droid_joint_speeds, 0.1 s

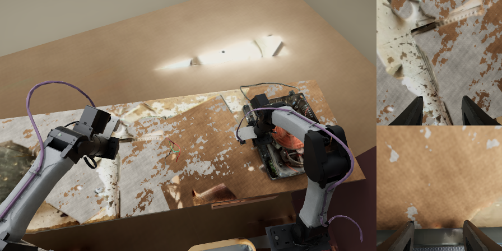R joints 8 119 82 -52 -3 -86, 378 -337 24, 1 6 -100, 100 7 2, 44. L joints -30 99 95 -66 -4 -9, 345 212 215, 33 -12 -94, -35 -94 0, 35. Camera 5 -1 951, 46 -7 -88, -14 -99 0

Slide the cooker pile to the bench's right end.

[-0.29, 0.01, 0.00, 0.02, 0.00, -0.28, 0.51, 0.00, 0.00, 0.00, 0.00, 0.00, 0.00, 0.60]
